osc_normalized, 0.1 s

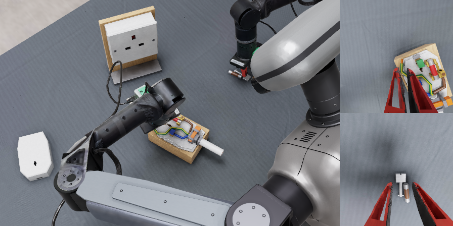R 369 -236 38, -21 -3 -98, -17 99 1, 31. L 398 123 100, 26 -4 -96, -18 -98 -1, 12. Camera -28 461 1132, 36 -33 -87, -68 -73 0

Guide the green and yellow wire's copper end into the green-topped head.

[0.000, 0.000, 0.000, 0.000, 0.000, 0.000, 0.40, 0.007, 0.008, 0.000, 0.006, -0.007, 0.000, 0.76]
